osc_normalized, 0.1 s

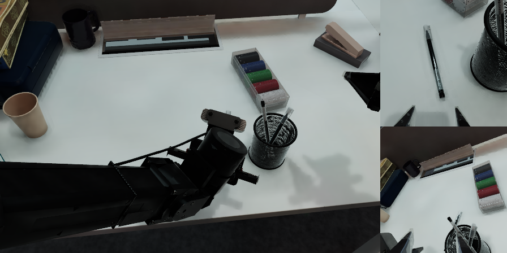R 279 -258 282, 86 41 -31, 21 -83 -51, 37. L 307 -67 79, 72 -37 -59, -48 -88 -3, 32. Camera -31 35 605, 61 -8 -79, -12 -99 0

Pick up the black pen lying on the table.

[0.002, 0.001, 0.006, 0.009, 0.002, 0.005, 0.18, 0.003, -0.011, -0.010, -0.005, 0.007, -0.006, 0.27]
